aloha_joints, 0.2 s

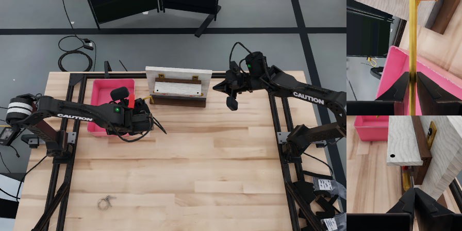R joints -46 74 43 -7 -28 -26, 203 -150 178, 17 82 -54, 99 -15 8, 0. L joints 4 91 61 -52 -49 -10, 147 175 155, 77 -5 -64, -62 -32 -72, 7. Camera -305 10 1041, 41 0 -91, 0 -100 -1
[0.067, 1.589, 1.072, -0.912, -0.863, -0.180, 0.08, -0.810, 1.293, 0.747, -0.126, -0.492, -0.456, 0.00]

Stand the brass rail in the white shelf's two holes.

[-0.008, 1.698, 1.162, -0.935, -1.021, -0.176, 0.00, -0.810, 1.293, 0.747, -0.126, -0.492, -0.456, 0.00]
